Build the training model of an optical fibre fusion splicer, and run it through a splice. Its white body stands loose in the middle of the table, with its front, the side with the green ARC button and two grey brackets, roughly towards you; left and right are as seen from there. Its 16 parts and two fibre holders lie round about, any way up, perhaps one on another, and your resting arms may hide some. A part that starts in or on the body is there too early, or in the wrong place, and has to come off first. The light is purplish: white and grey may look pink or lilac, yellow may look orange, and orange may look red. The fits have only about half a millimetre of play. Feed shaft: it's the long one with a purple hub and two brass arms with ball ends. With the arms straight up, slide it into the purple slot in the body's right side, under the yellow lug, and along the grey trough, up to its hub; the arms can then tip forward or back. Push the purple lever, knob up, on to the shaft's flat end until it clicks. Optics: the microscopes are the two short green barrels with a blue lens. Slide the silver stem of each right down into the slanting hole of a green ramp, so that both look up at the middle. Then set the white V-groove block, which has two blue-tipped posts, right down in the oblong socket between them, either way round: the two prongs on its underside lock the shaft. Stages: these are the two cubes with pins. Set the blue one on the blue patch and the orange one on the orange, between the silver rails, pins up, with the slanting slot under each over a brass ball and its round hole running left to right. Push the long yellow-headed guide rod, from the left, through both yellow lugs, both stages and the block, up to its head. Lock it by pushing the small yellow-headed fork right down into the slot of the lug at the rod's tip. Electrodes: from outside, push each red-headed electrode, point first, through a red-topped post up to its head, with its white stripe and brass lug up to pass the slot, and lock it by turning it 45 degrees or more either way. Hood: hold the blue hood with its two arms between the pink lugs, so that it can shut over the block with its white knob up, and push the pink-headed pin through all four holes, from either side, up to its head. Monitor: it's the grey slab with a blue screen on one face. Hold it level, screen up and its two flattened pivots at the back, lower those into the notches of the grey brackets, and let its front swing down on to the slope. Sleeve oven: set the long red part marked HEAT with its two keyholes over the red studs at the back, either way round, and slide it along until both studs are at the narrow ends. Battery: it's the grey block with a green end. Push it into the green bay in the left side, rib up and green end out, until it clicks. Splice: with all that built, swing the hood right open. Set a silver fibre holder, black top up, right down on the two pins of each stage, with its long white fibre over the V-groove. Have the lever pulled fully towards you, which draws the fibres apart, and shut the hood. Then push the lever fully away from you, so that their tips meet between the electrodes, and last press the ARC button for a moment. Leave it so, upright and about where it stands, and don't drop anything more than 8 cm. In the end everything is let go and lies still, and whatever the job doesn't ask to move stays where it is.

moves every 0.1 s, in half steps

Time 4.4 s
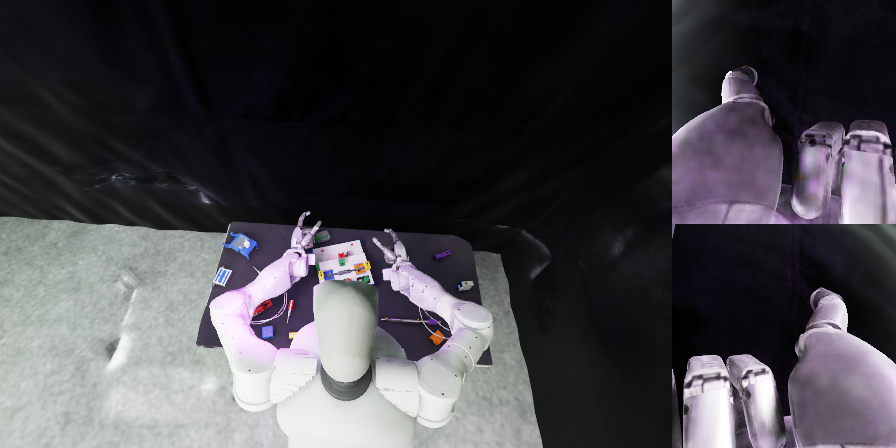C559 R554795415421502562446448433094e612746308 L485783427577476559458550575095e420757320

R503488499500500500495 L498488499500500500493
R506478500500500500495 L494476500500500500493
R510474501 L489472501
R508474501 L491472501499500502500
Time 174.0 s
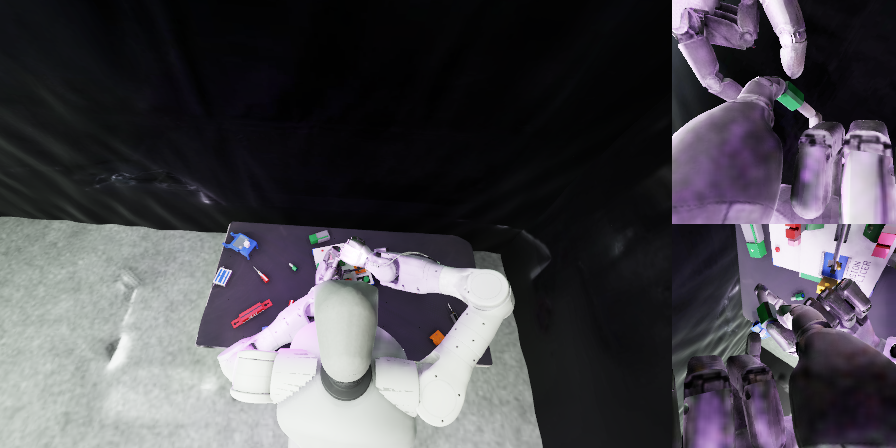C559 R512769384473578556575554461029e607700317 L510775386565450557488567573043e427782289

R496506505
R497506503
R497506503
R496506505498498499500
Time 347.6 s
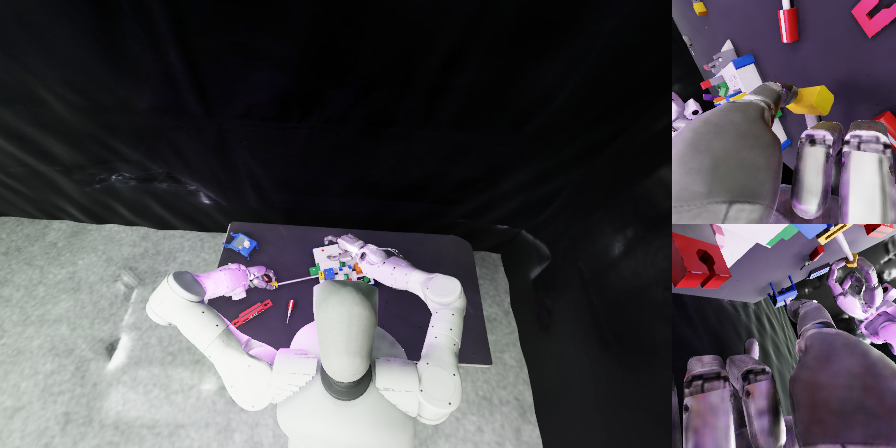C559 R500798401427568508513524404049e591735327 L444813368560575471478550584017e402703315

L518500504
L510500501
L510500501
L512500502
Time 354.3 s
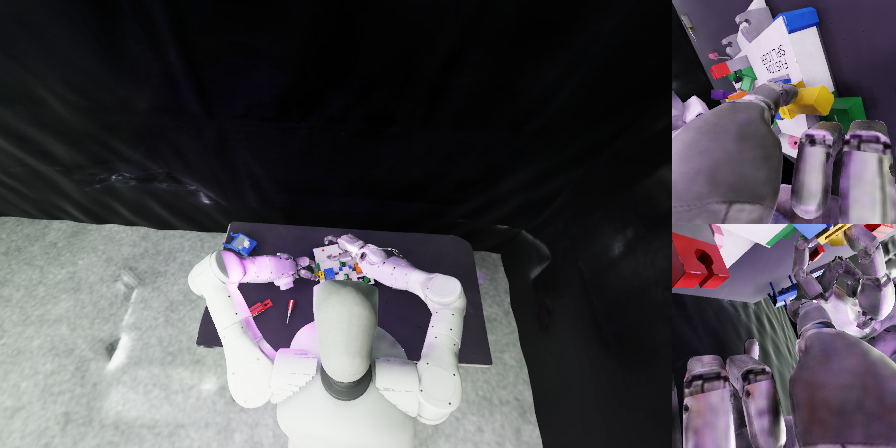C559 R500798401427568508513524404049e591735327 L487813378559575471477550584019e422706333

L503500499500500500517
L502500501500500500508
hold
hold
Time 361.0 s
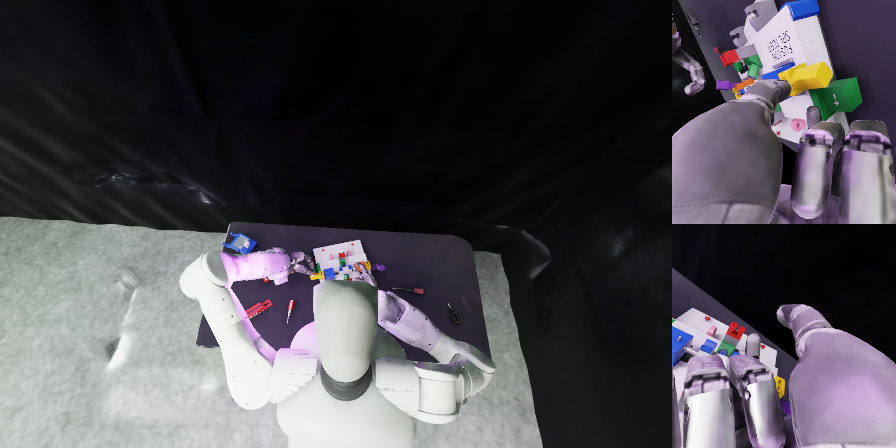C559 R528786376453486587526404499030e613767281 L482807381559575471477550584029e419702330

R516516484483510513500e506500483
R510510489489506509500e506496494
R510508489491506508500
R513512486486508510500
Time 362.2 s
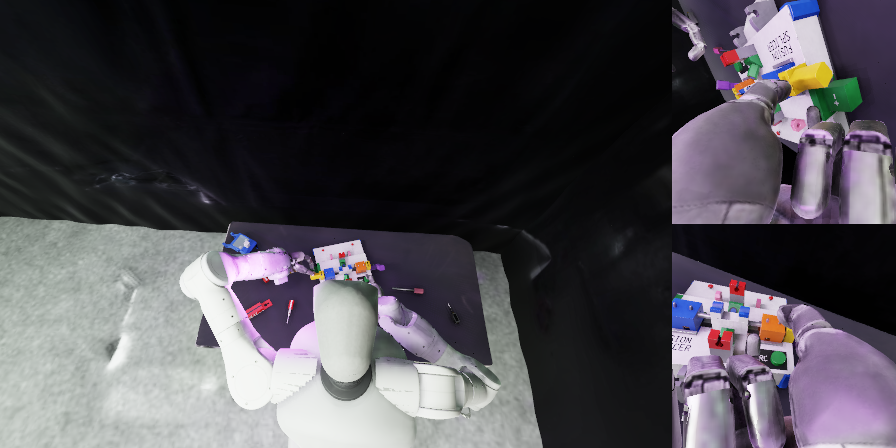C559 R536794366470505595550416520030e614769270 L482807381559575471477550584029e419702330

R513514481485508512500
R510512484489508509500
R508514482489508509500
R509514480488508511500
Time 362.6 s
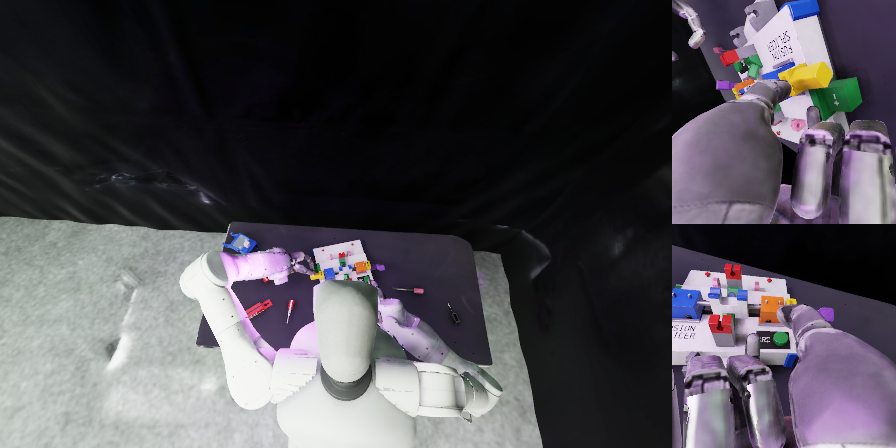C559 R538797362475512596557422525030e615769266 L482807381559575471477550584029e419702330

R509514480486508510500e515486494
R509512480488508511500e517482499
R509512480489506509500
R507516479486506510500
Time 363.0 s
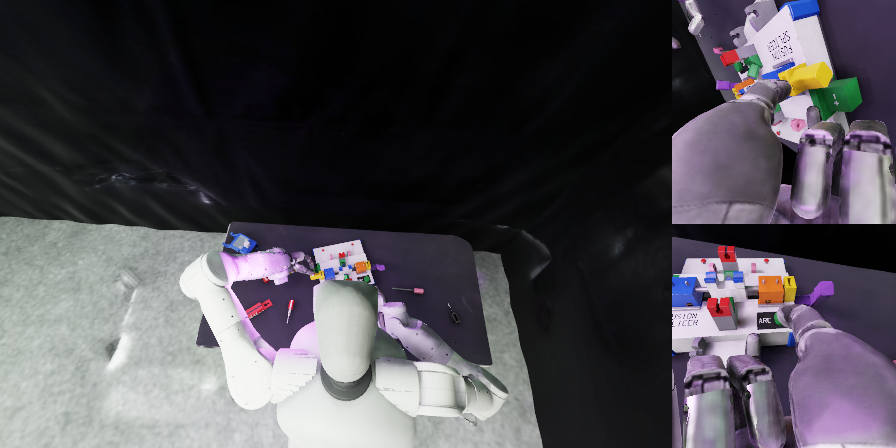C559 R540800358479520596565430529030e617766264 L482807381559575471477550584029e419702330

R507514479486508510500
R507514479486508510500
R507514479488508511500e519480500
R508514477488506511500e523476501
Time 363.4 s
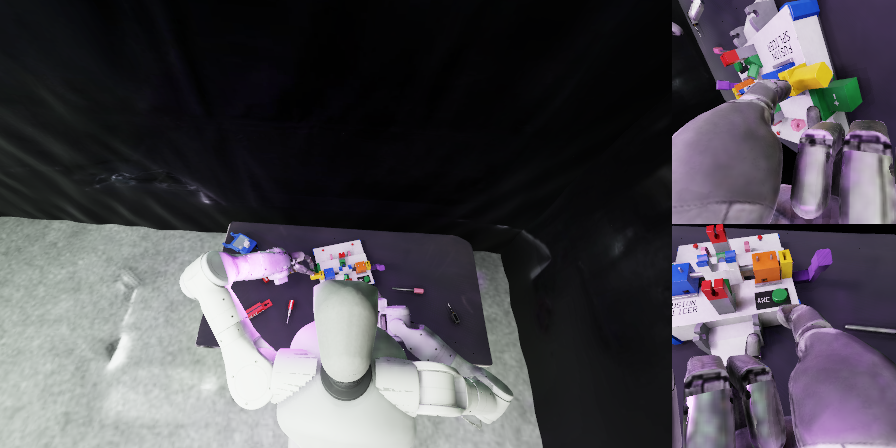C559 R541803353483528595571437531030e619764263 L482807381559575471477550584029e419702330

R508514477486506510500
R505514479486508510500
R505514479488506511500
R504514476488506511500e517478499
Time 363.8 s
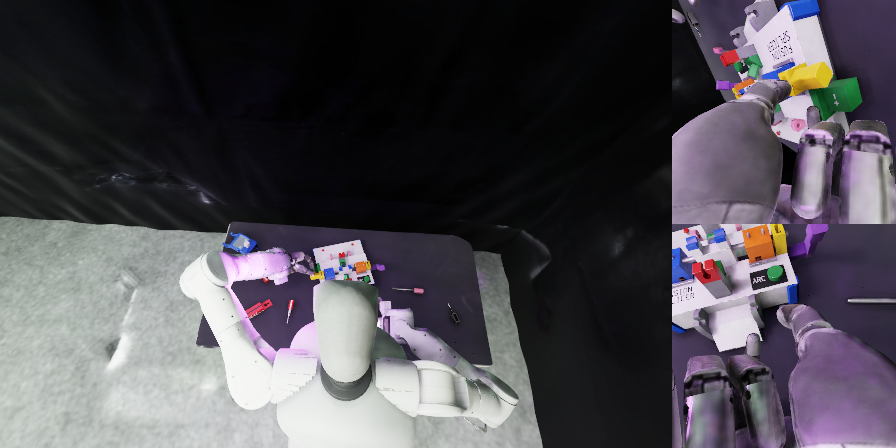C559 R542806349484536592577446534030e621762260 L482807381559575471477550584029e419702330

R504514476486506510500e518476504
R505512479486506510500
R502508488492504506500
R500508487494504506500
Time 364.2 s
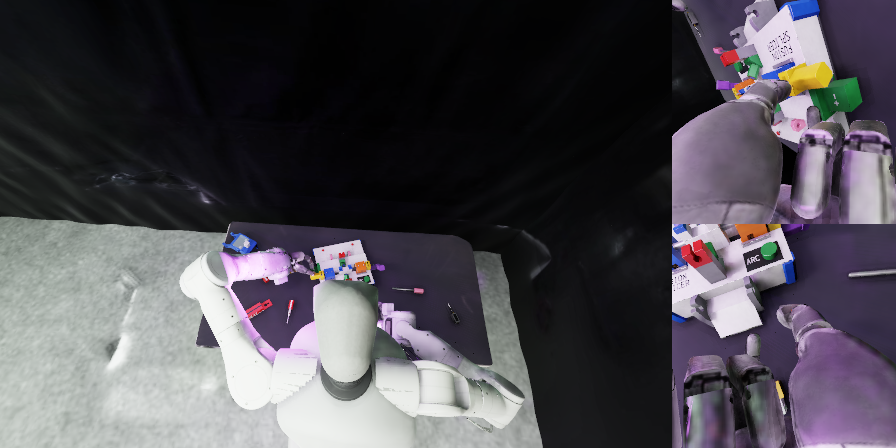C559 R543809344486544589582456535030e624758260 L482807381559575471477550584029e419702330

R501512479489506509500e515478505
R502514475486506510500e518474508
R503512480488506511500
R501508485493504508500
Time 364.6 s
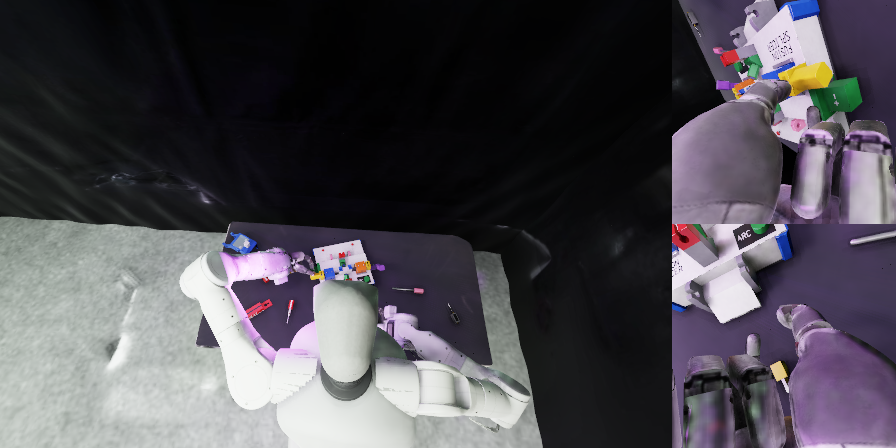C559 R543812339486550585587464535030e626755260 L482807381559575471477550584029e419702330

R501508485492504506500
R499512478489504509500
R500514477488504511500e513478506
R500514477488506511500e514476509
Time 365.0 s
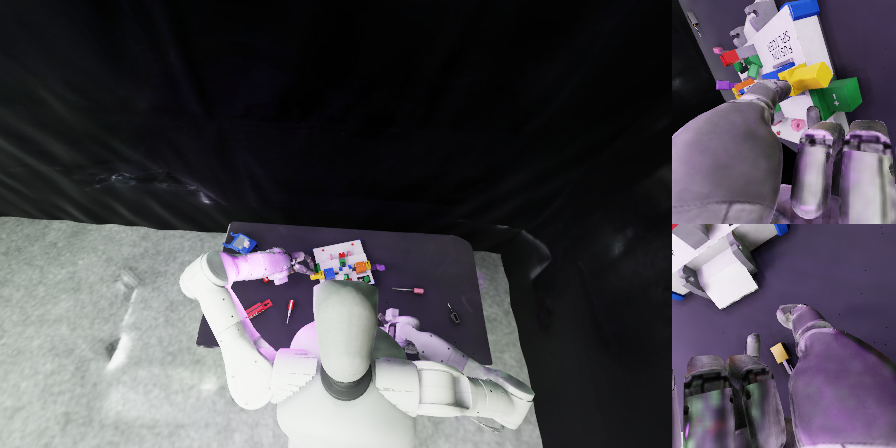C559 R542814335485556582590473535030e627752260 L482807381559575471477550584029e419702330

R503508486492504506500
R499508485492502506500
R498510482490504509500
R500510481490504509500
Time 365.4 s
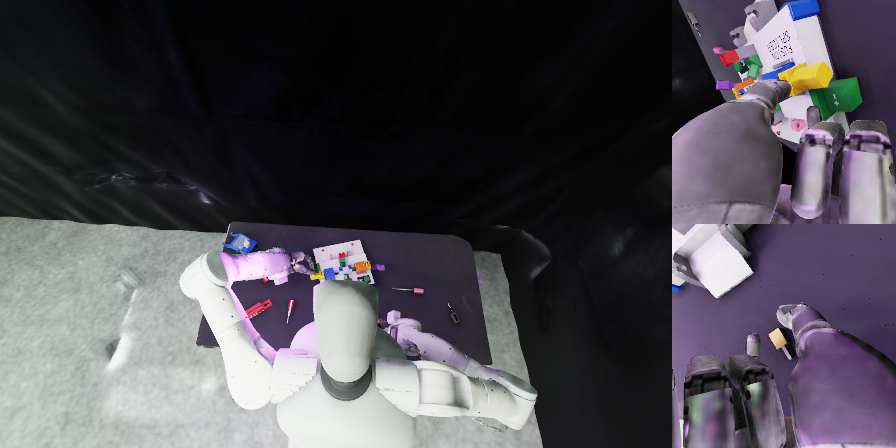C559 R542816331483561577592482534030e629750260 L482807381559575471477550584029e419702330

R499510483491504508500
R499508485492504506500
R500506487494502506500e506488508
R499506491494502504500e507488511
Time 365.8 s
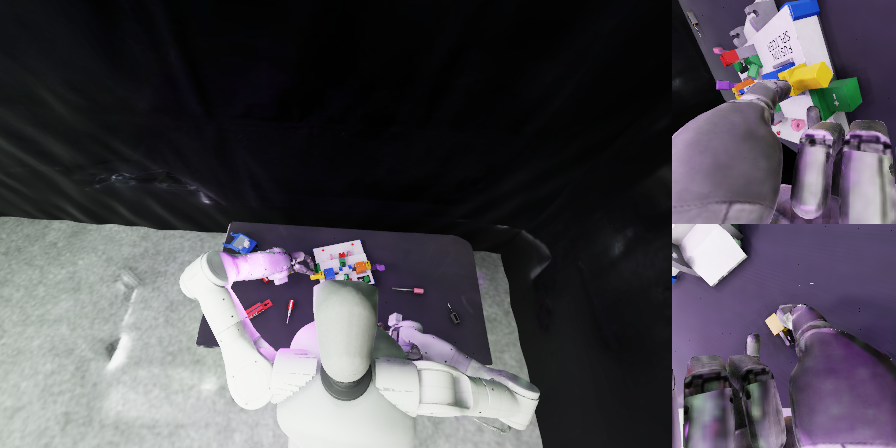C559 R542818327482565574594488533030e629748260 L482807381559575471477550584029e419702330

R500506494495502502500
R501504492497502503500
R499504489496502505500
R499506491494502504500
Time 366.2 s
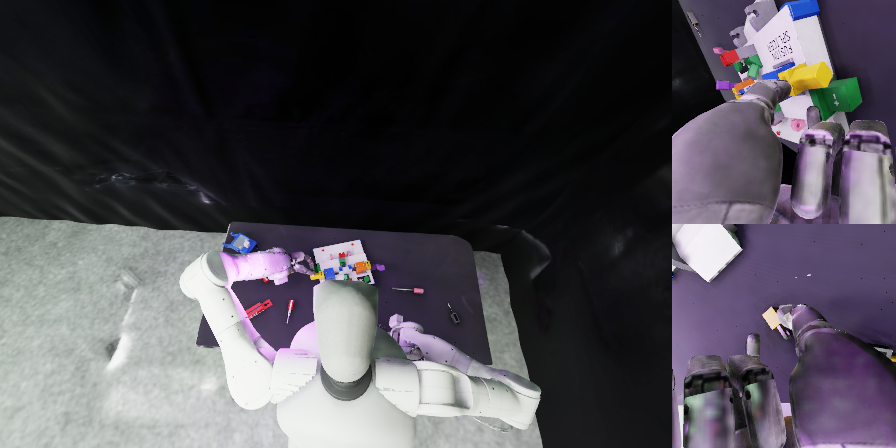C559 R542819326481567572594492532030e630747260 L482807381559575471477550584029e419702330

R500506494
R498504493497502503500
R498502493
R500502494497502503500
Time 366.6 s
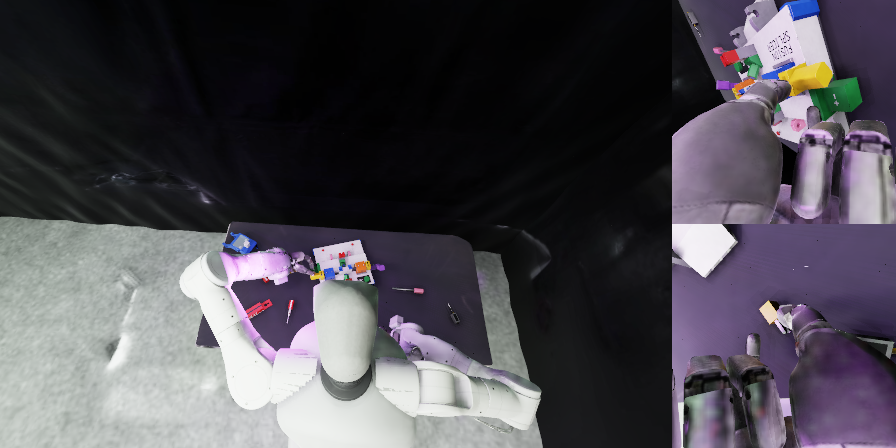C559 R542820324481568571595494531030e630747260 L482807381559575471477550584029e419702330

R500504494495502502500
R500504494497502503500
R500504494497500503500
R500504494
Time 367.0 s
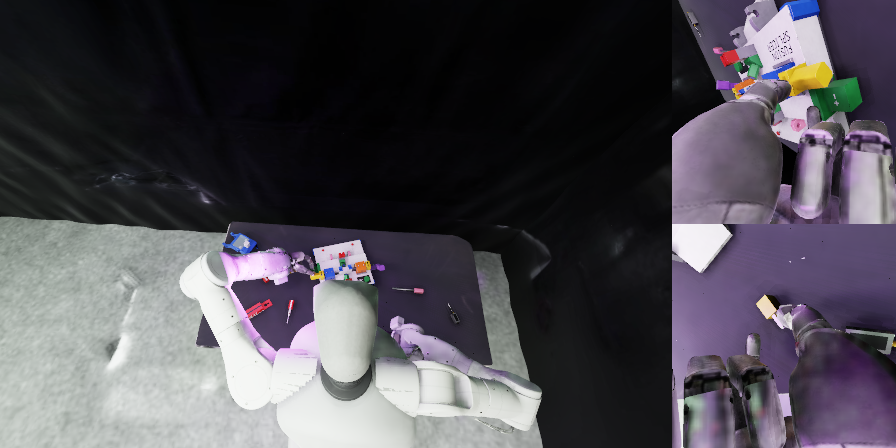C559 R542821323480569569595497530030e630746259 L482807381559575471477550584029e419702330

R498504493497502503500
R498504493
R500504494497502503500
hold
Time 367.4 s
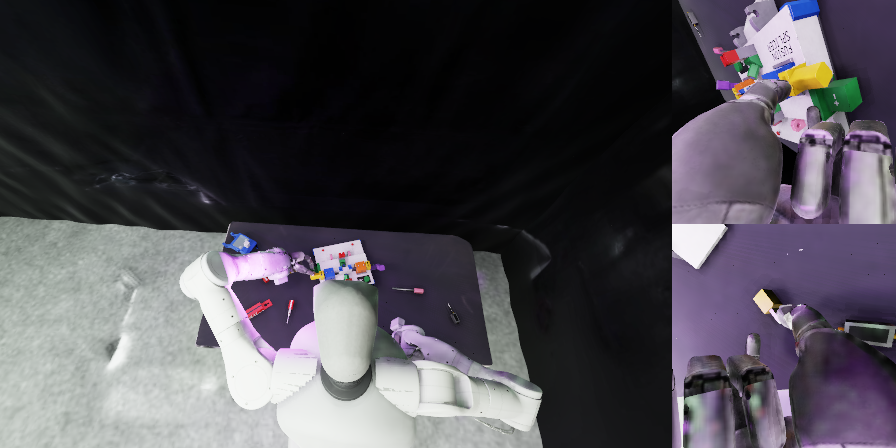C559 R542822322480570568596499529030e630746259 L482807381559575471477550584029e419702330

hold
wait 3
R497508508500496500500
R497516516500494500500
R495518520500494500500
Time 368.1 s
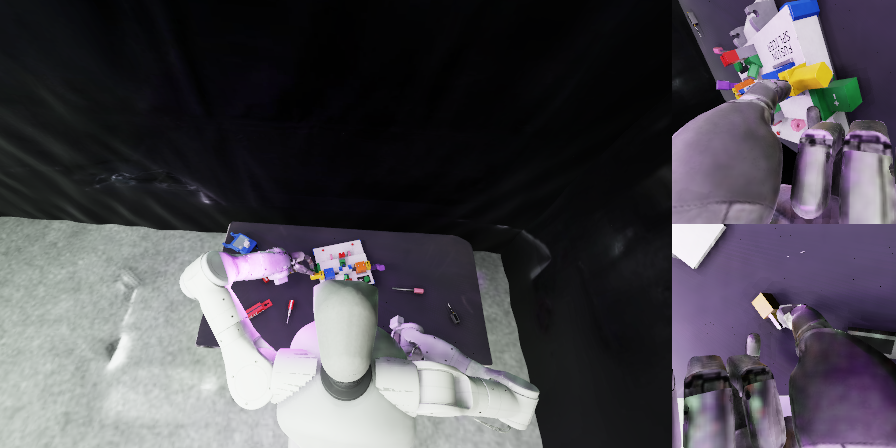C559 R541824323477571567595500532030e629749260 L482807381559575471477550584029e419702330

R495518520500494500500
R494518519
R494516517
R495514515
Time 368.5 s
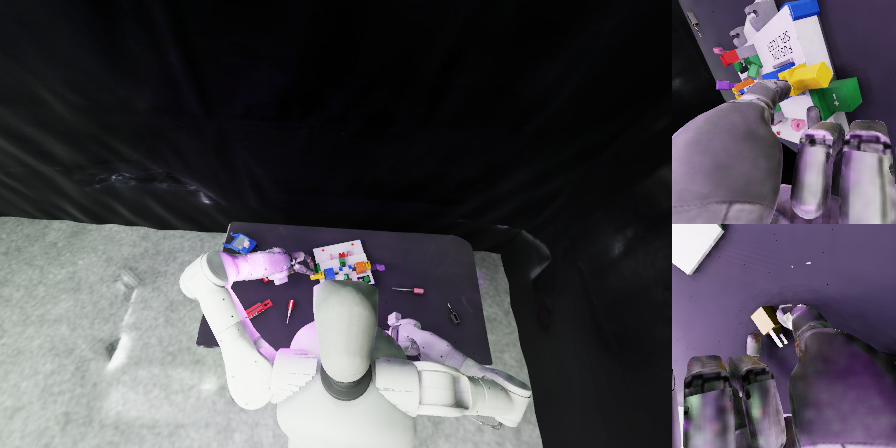C559 R540828327476571566594500534030e627753261 L482807381559575471477550584029e419702330

R495512513
R494510511
R496506505501500498479
R499502502501500498479
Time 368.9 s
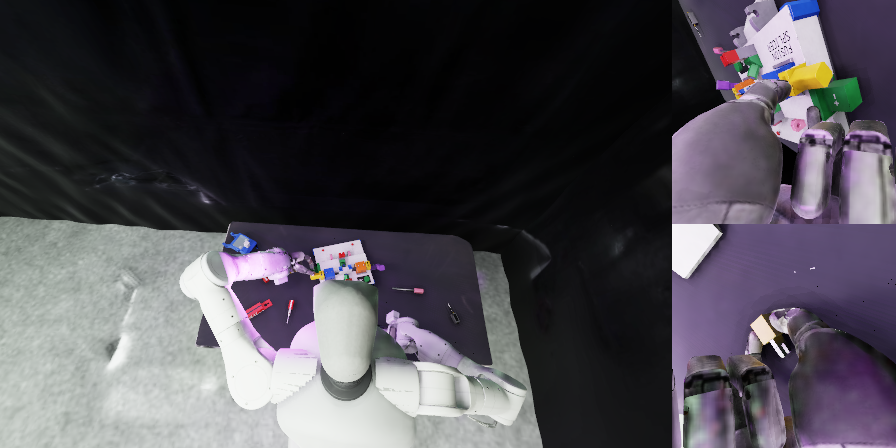C559 R540830329476571566594500534015e625756262 L482807381559575471477550584029e419702330

R502500501500500500495
hold
hold
hold
R499488502
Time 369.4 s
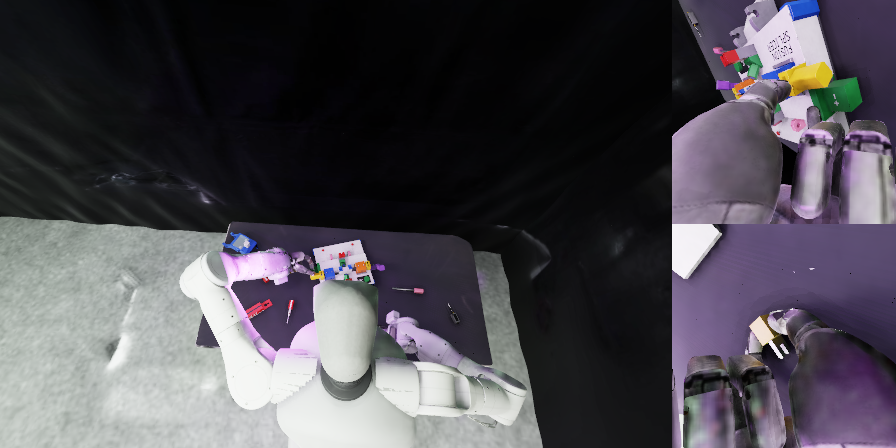C559 R540829329476571566594500534013e625755262 L482807381559575471477550584029e419702330

R499476502
R500474500
R502474501
R502472501
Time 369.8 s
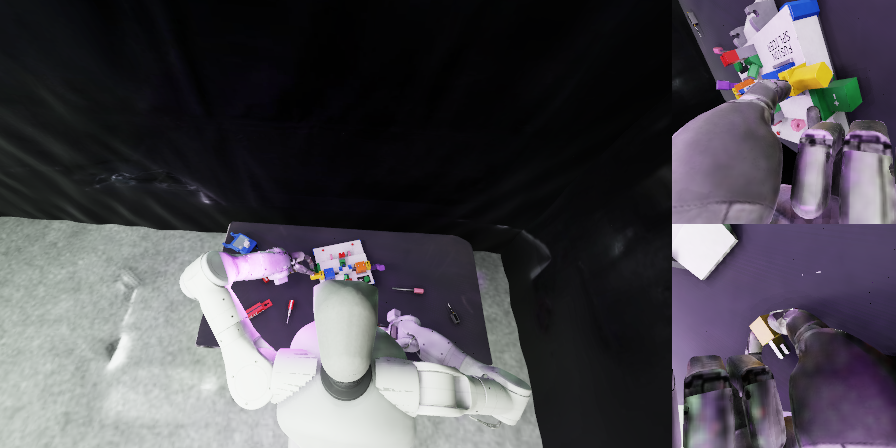C559 R539823329476571566594500534013e627753262 L482807381559575471477550584029e419702330

R502474501
R502486501
hold
hold
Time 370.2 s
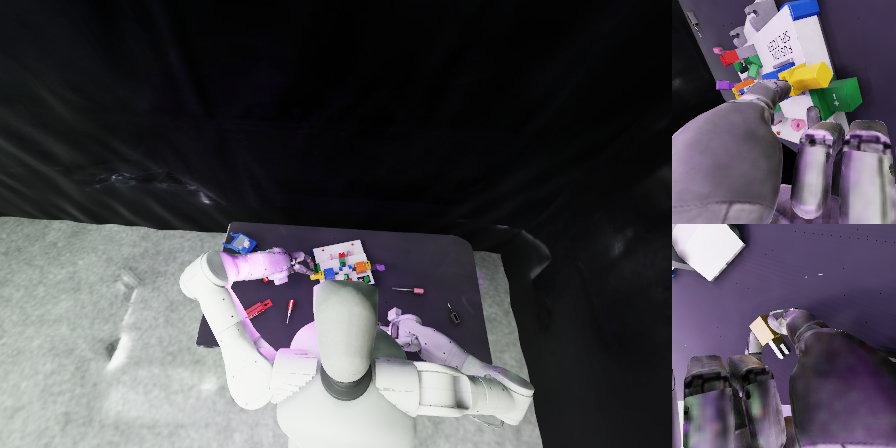C559 R540821329476571566594500534013e628751262 L482807381559575471477550584029e419702330

hold
R495494509504500501500 L505494498497500497506
R489486515506500502500 L510488497493500496506
R485482518508500503500 L511484498491500497500
R485482518508498503500 L510484497491500497500
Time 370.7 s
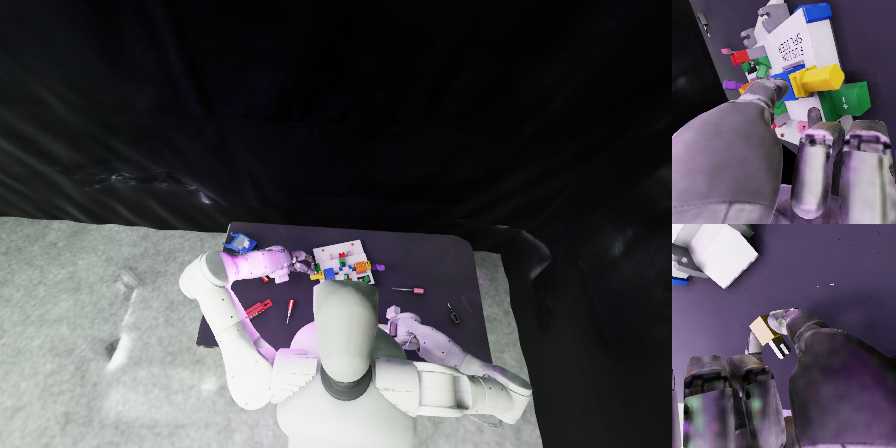C559 R537818332475568569594500534013e627752263 L484804380561572467479555581033e419701330

R486482516507498504500 L510484497493500496500
R486482516507500504500 L510484495492500497500
R489484515508500503500 L510486497492500497500
R488482517508500503500 L511486498493500496500
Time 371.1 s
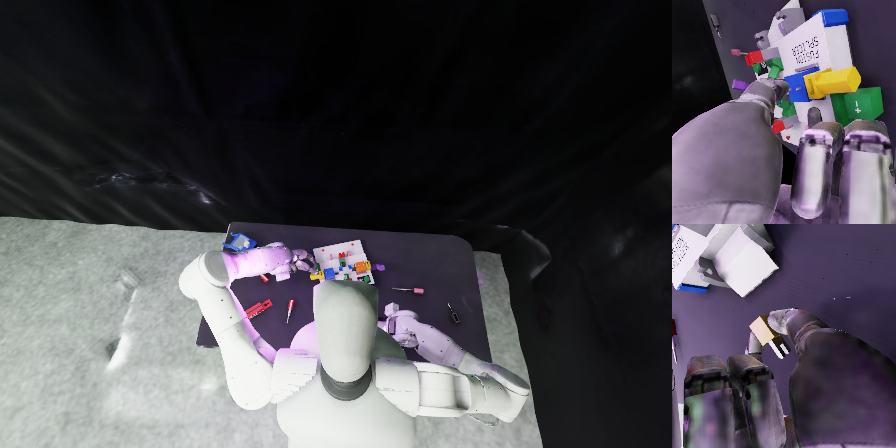C559 R535815335473564572594500534013e626754264 L486801379563569464480559578033e419700329

R486482516507500504500 L511484498491500497500
R486482516507500504500e499500515 L510484497491500497500
R485482518508500503500e499500516 L510484495493500496500
R487482519508500503500 L510484495492500497500
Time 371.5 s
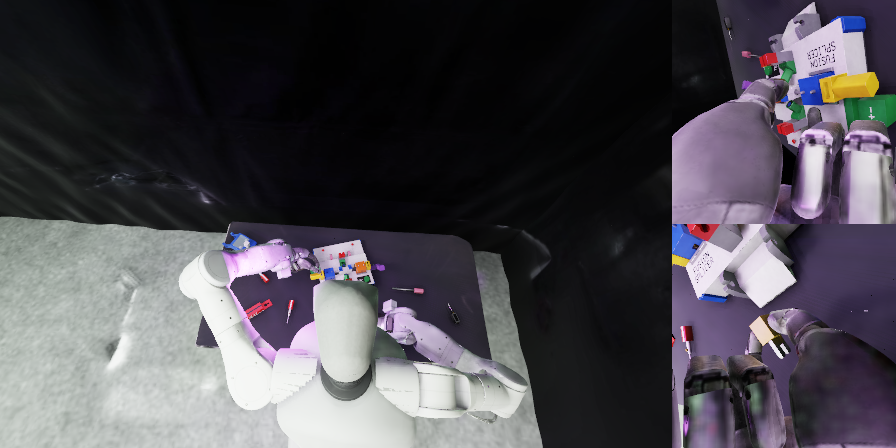C559 R532811339472559575594501534013e626754266 L488798378565564459482565574033e419699329

R486482516508498503500 L511484498491500497500
R489482515508500503500 L511486498492500497500
R489484515507500504500 L510488497492500497500
R486484516507500504500 L510486497491500495500
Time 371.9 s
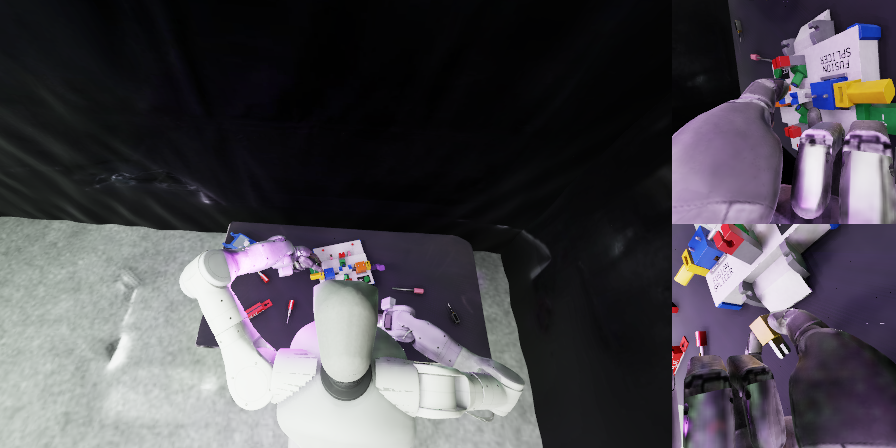C559 R530807342470555578594502535013e625756267 L491794378567560455484570570033e420699329

R485482518508498503500 L510484497491500497500
R485482518508500503500 L510484495492500497500
R486482516508500503500 L512484496493500496500
R486482516508500503500 L512486496491500497500
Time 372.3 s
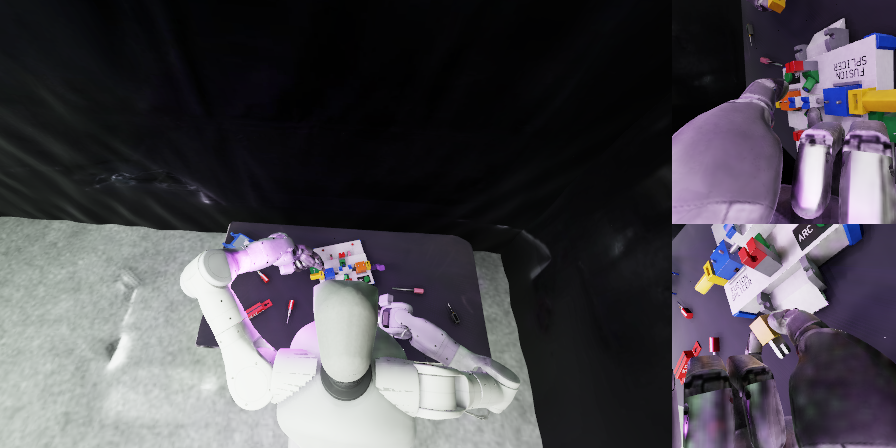C559 R527803346469550581594502535013e623758269 L493791377569555452486575565033e420698329

R489484515507500504500 L510486497492500497500
R488484517507500504500 L510486497492500497500
R486482516508498503500 L510486497491500497500
R486482516508498503500e496502518 L510484495491500495500
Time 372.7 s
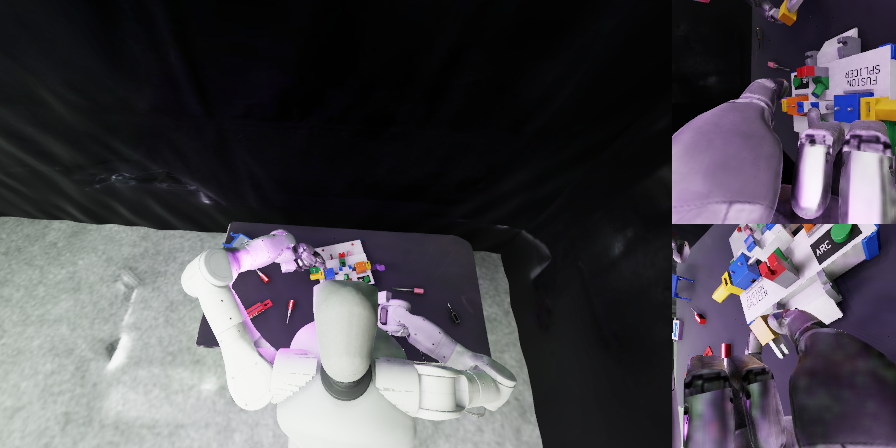C559 R524800349467544583593502536013e622760271 L495788376570550448488579560033e421698330

R488482517508500503500e496502518 L510484495492500497500
R487482519508500503500 L511484498492500497500
R485482518507500504500 L511484498491500495500
R487484514505500504500 L510488497492500497500
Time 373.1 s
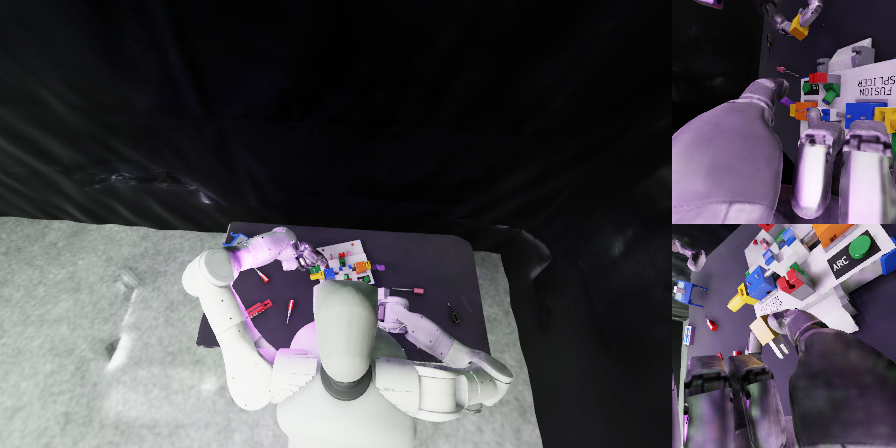C559 R521796353466539586593503536013e620761274 L498784375572543445491583554033e422697330

R487484514506500502500 L510488497492500497500
R488482517508500503500 L510484495492500497500
R488482517508500503500 L510484495492500497500
R486482516507498504500 L512484496491500495500
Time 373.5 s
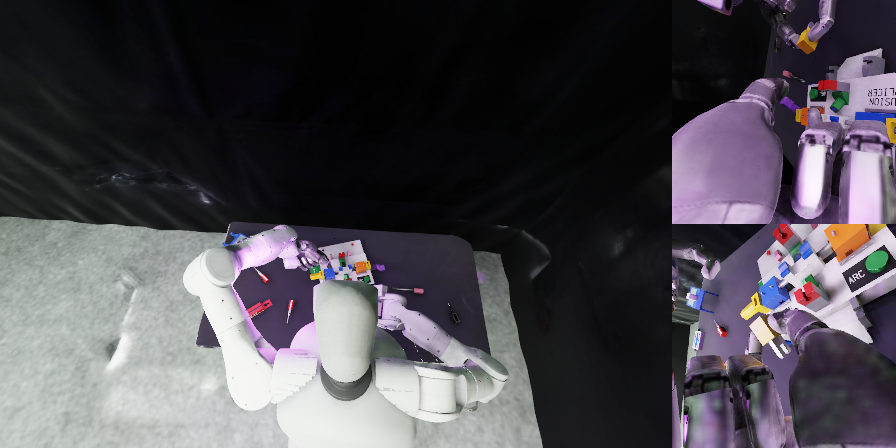C559 R518792356465534587593503536013e619763276 L500781374572539443493586550033e422697330

R485482518507498504500 L512486496491500497500
R485482518508500503500 L510486495491500497500
R487482514508500503500 L510486497492500497500
R489486513506500502500 L504494499
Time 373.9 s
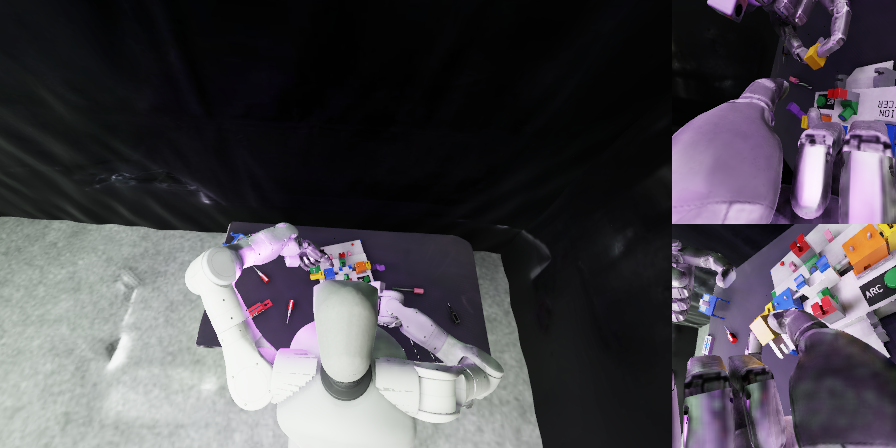C559 R516789360464529589593503537013e616764278 L502778373574533441495590544033e423697331

R492488512505500504500
R492488510
R493490508504500501500
R493492508504500501500
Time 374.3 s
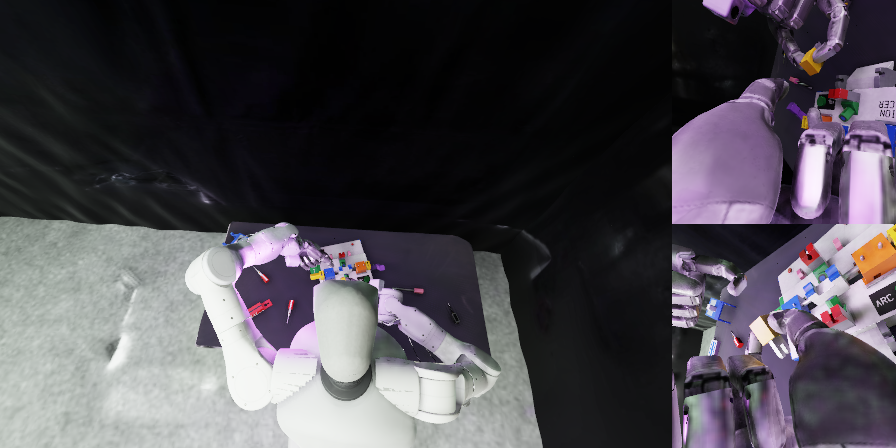C559 R514786362464525590593503537013e615765280 L502778373574533441495590544034e423697331

R493492508504500501500
R494492506
R496494507504500501500
R496496507
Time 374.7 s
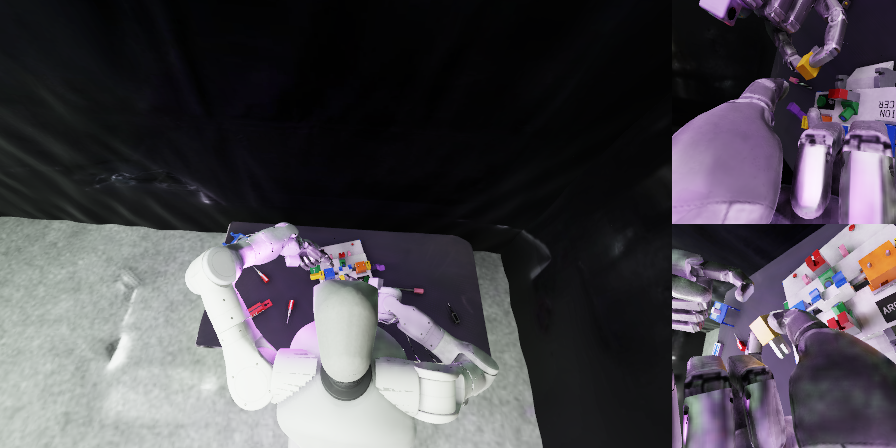C559 R513785364463523590593503537013e614766281 L502778373573533441495590544034e423697331

R494494504
R497494503502500501500
R496496505
R496496505504500501500
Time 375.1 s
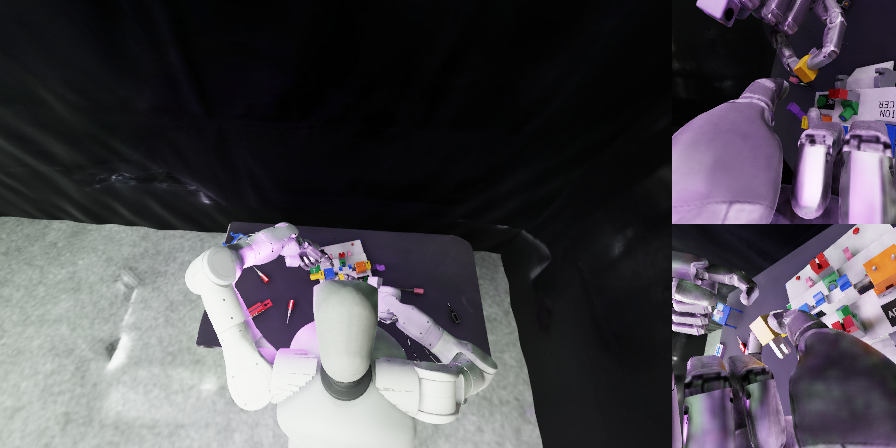C559 R512784365463522590593503537013e613767281 L502778373573533441495590544034e423697331

R496496505e502494507
R496496505e501494509
R496494505501500503500
R497496503
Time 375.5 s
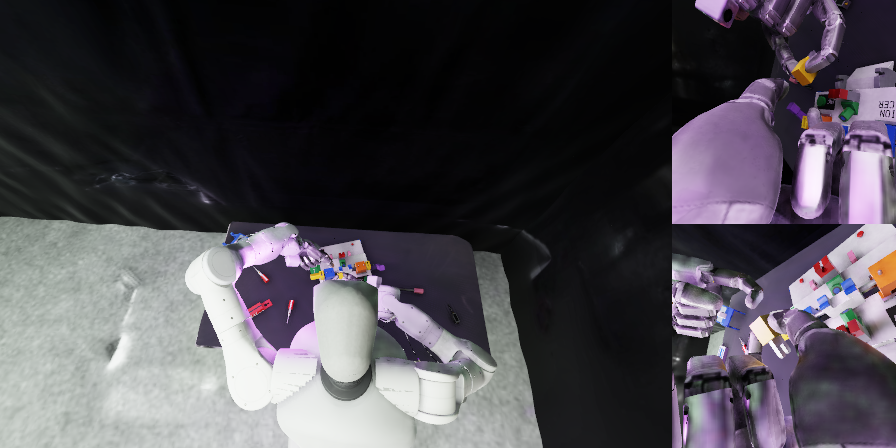C559 R511783366463520591593504537013e613766283 L502778373573533441495590544034e423697331

R496494505502500501500
R496494505504500501500
R497498503
hold
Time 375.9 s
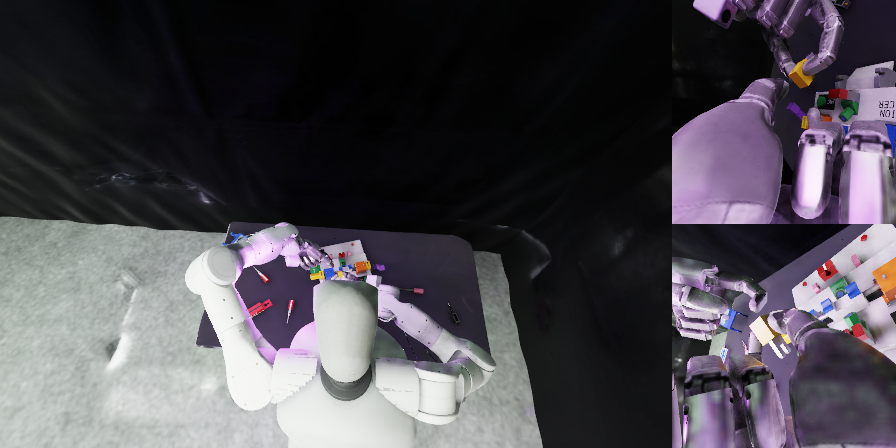C559 R511782367463518591593504537013e613766283 L502778373573533441495590544034e424697331

hold
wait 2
L508502494
L512506489
L512508489
